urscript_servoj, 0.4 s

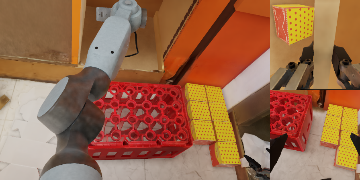R joints -108 82 74 135 11 -34 -47, 289 -342 261, 77 20 -60, 24 -97 0, 92. L joints 0 -87 8 -35 -130 -18 -35, 859 94 219, 75 -7 -65, 66 7 75, 23. Camera 120 215 863, 50 -22 -84, -3 -97 24
servoj([-1.8890, 1.4254, 1.2938, 2.3639, 0.1979, -0.5957, -0.8127]) # right
rq_move(0) # right
servoj([-0.0019, -1.5239, 0.1317, -0.6074, -2.2653, -0.3198, -0.6102]) # left
rq_move(191) # left

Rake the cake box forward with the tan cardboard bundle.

servoj([0.1480, -1.4007, 0.1544, -0.9754, -2.3803, -0.4845, -0.7157]) # left
rq_move(255) # left
